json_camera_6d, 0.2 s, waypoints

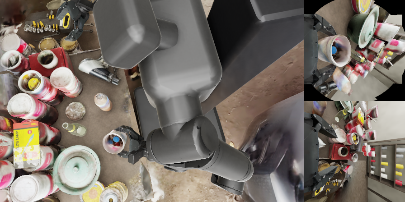R -395 -301 853, -75 47 46, -43 -88 21, 108. L -191 185 970, -91 -15 38, 6 -97 -24, 106. Camera 1175, 0 -26 -96
{"right": {"position": [-0.395, -0.301, 0.853], "rotation": [-0.506, 0.045, -0.861, -0.429, -0.880, 0.206], "gripper": 0.108}, "left": {"position": [-0.191, 0.185, 0.970], "rotation": [-0.407, 0.192, -0.893, 0.059, -0.970, -0.236], "gripper": 0.106}}

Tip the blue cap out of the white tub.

{"right": {"position": [-0.395, -0.301, 0.853], "rotation": [-0.506, 0.045, -0.861, -0.429, -0.880, 0.206], "gripper": 0.108}, "left": {"position": [-0.189, 0.167, 0.965], "rotation": [-0.420, 0.337, -0.843, 0.031, -0.923, -0.384], "gripper": 0.065}}
